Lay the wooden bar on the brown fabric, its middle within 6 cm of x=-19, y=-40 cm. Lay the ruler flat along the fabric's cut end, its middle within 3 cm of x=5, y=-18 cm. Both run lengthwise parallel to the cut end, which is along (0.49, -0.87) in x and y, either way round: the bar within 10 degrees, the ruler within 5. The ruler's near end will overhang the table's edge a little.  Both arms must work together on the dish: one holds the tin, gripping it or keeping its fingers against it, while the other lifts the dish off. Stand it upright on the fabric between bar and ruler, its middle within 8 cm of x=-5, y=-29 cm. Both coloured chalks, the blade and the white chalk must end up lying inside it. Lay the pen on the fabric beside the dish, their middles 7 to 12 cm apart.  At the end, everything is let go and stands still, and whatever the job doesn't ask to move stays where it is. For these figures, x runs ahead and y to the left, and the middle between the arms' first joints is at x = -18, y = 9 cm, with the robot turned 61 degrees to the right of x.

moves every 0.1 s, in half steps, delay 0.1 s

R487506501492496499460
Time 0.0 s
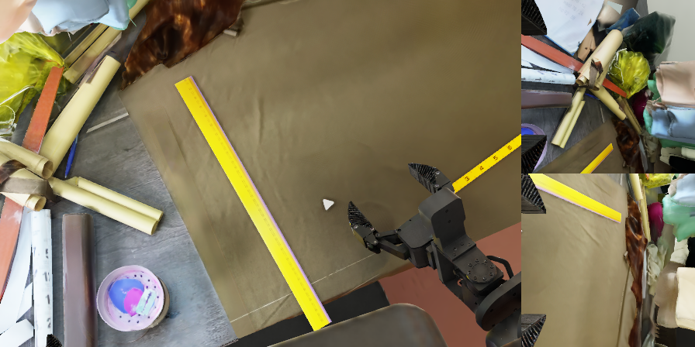C576 R542753308457556570585499553105e612686197 L414724251488560579599501514105e471681135

R472514499483492495460
R449514507475484493460e512562579
R433516508467480495464e498588612
R428514517465478491480
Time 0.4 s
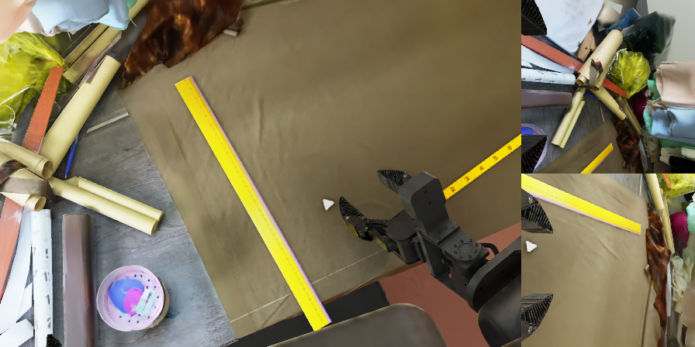C576 R535760306454572552580507560060e609696210 L414724251488560579599501514105e471681135

R422516519463480489489
R408518526465486485500
R397526523462492482500
R391530525469502476500
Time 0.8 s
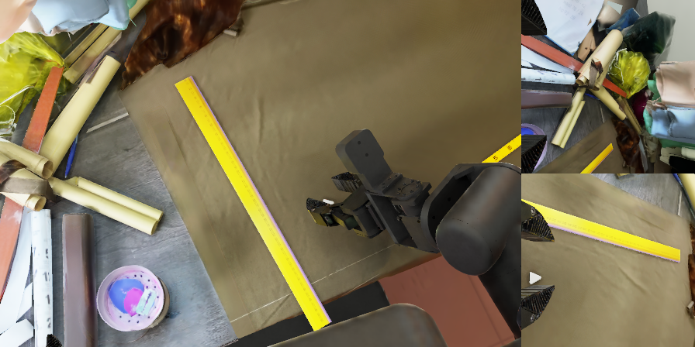C576 R518765306457587526574517565050e594713236 L414724251488560579599501514105e471681135

R395550516465514459500e357518663
R382552512465520450500e330508647
R368550509466526446500e362482680
R383542504471524446500e398460689
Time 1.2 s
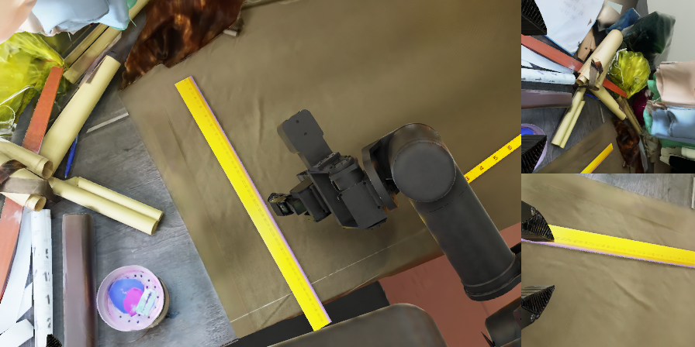C576 R503773308472594517582514555050e581715257 L414724251488560579599501514105e471681135

R424540500479516447500e426446673
R482530507493506465500e464460600
R505510513503500488500
R505502504
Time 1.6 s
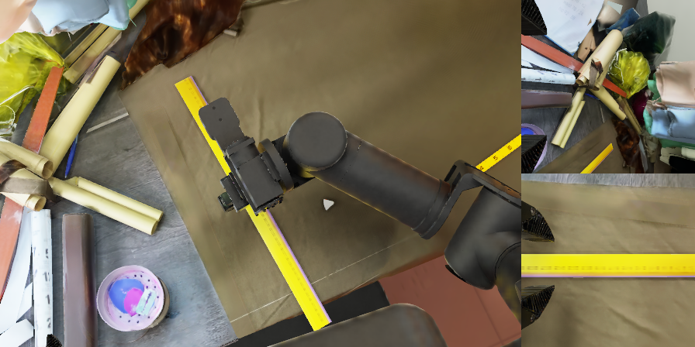C576 R493778308495599509588500548050e570710278 L414724251488560579599501514105e471681135

hold
hold
hold
R501520498493500495500 L503518499494502499460
R504538495488500493500 L508538497487502499460
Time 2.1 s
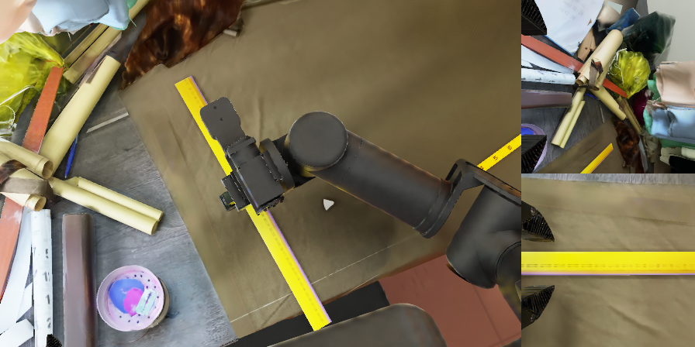C576 R493779308496600508588500547050e569709279 L415725251489562578599501513101e468681135

R503546493486500492500 L512564497479504498460
R503546493488500493500e487478536 L519580495474504495470e419496502
R502536496493500497500e498478536 L521596496469506496487e405506514
R509526508 L525608493466508494494
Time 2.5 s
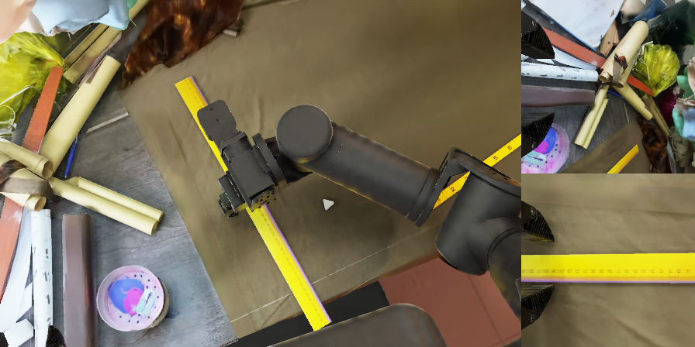C576 R493788306499600499588501547050e566707283 L417741250491575565599502511058e457682137

R505512504501500498460 L523610501470506494500
R502504501501500498460 L519608510474506495500
R502502496500500500460e510488517 L513598516484504497500
R503502497501500498467e512486523 L506584527494502499500
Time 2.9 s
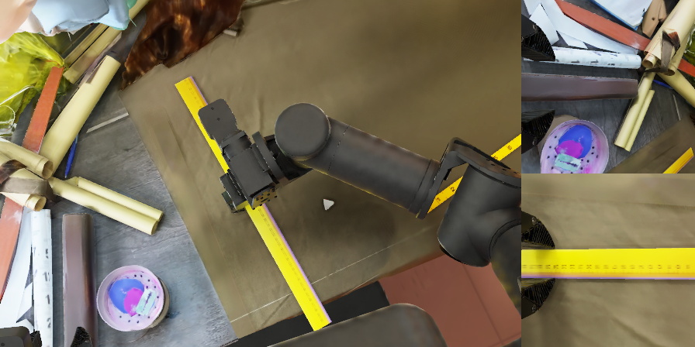C576 R494788307500600500588500547034e567705285 L420762251495586551600501507056e445689144

R503502497501498498467 L504566521
R503504497500498500467 L502548516
R503502497 L499524508
R503502497e503494508 L499508502
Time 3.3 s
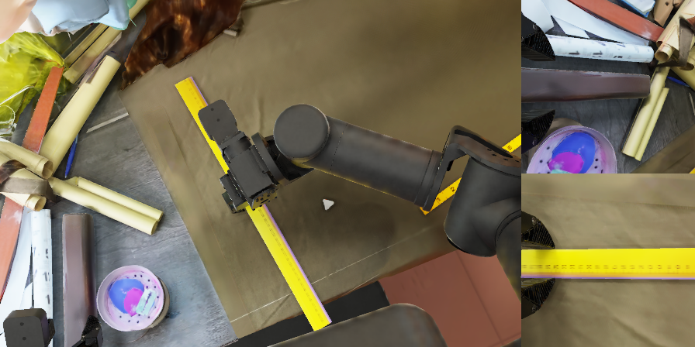C576 R494788307500600500588500548033e568703288 L421772254496587550600500507056e442693149

R503504497e501494507
R503504499
hold
hold
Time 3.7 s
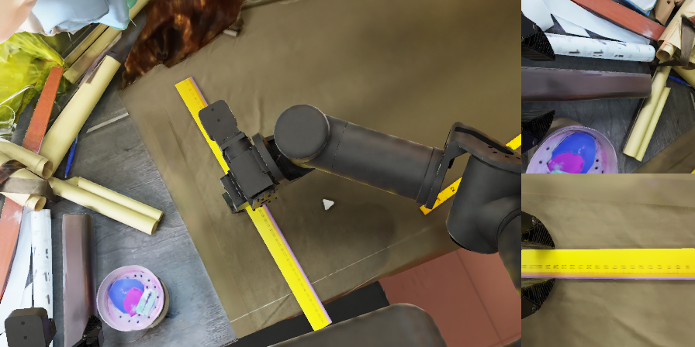C576 R494788307500600500588500548033e568703288 L421772254496587550600501507056e442693150

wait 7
R497484497 L501518507
R490466493 L500536515
R461464485500504500490 L501552518499502497500
R436472477499508502490e463488510 L499556522
R415484466499510502490e446486510 L501548518
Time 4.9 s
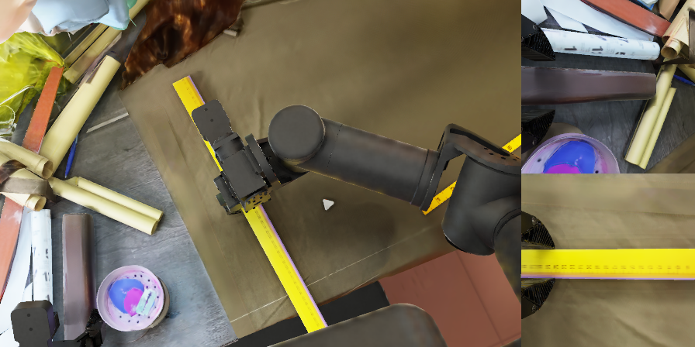C576 R488783303500600499589500545033e564703288 L420781257496587550600500507056e441696153

R415494470502510501490 L503538514
R426508469502508501490 L501520507500500500460
R442520477500506500490 L502508501500500500460
R468524488e467482512 L502500501501500498460
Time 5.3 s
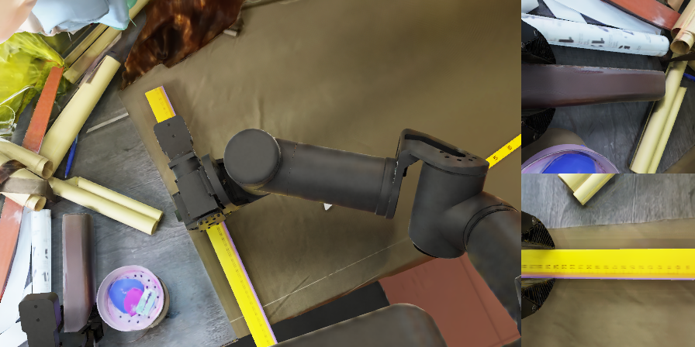C576 R474785298501600500592499539033e554701287 L420786259496587550600501506040e440698156

R486522498e485480520 L502500501501500498461
R502514512 L504500491501500498461
R503504508 L504500480500500500461
L504500476
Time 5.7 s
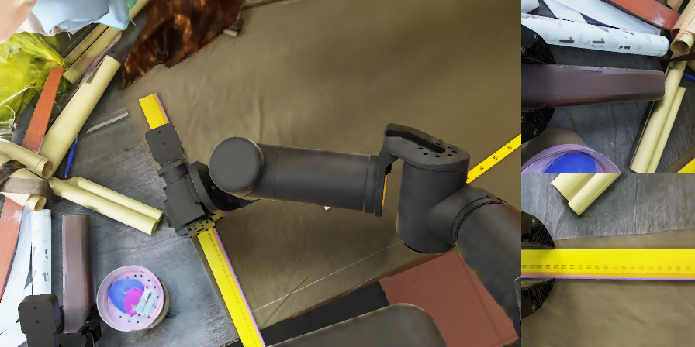C576 R472788297501600499592500539034e550699289 L420786258497586550600500506040e440697154

Re503484519 L504500476
Re503484519 L503500484
R504502506 L503500493
hold
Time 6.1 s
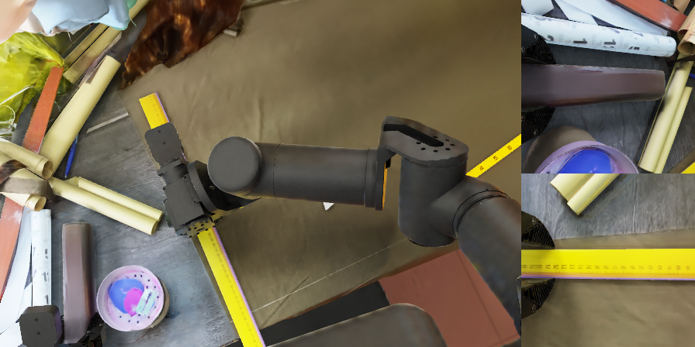C576 R472788297501600500592499539034e550698290 L420786255496586550600501506040e441695152

hold
hold
hold
hold
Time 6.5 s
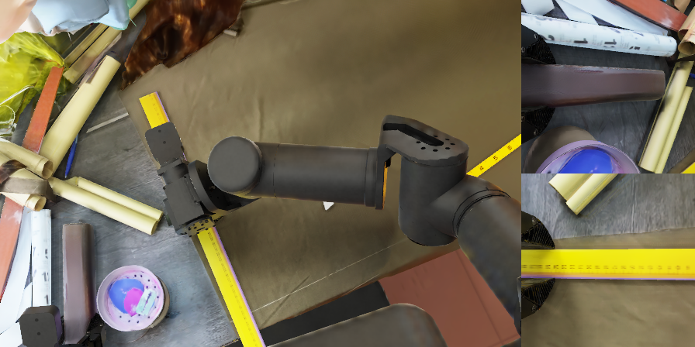C576 R472788297501600500592500539033e550698290 L421786255497587550600500506040e441695152

hold
hold
R500500500500500500515 L500500500501500498517
R500500500500500500515 L500500500500500500517
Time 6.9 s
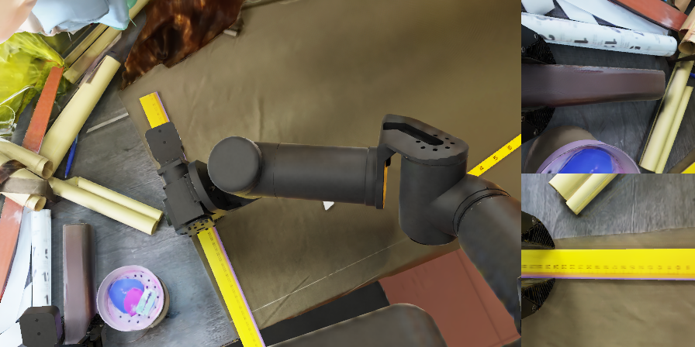C576 R472788297501600500592500539034e550698291 L421786255497587550600500506041e441695152

R500500500500500500513 L497500501500498500515
R500498500500500500506 L499500502500500500506
R498478499 L499500513
R497456501 L498500521
